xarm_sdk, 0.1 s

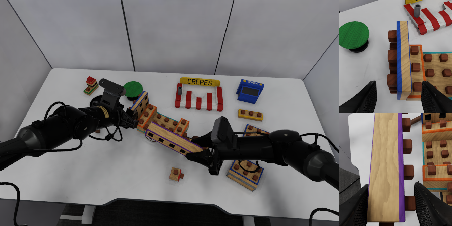R 255 -56 178, 13 86 -49, 94 -27 -22, 43. L 369 149 174, 64 -28 -71, -40 -92 0, 47. Camera 20 -8 695, 56 4 -83, 7 -100 0
right.set_servo_cartesian([254.6, -56.3, 177.8, -155.5, -57.6, 53.2])
right.set_gripper_position(367)
left.set_servo_cartesian([368.7, 148.6, 174.3, 179.7, -44.5, -23.4])
left.set_gripper_position(399)

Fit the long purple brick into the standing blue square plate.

right.set_servo_cartesian([254.6, -56.2, 178.0, -155.5, -57.6, 53.2])
right.set_gripper_position(0)
left.set_servo_cartesian([378.6, 144.5, 165.6, 180.1, -44.7, -24.0])
left.set_gripper_position(410)
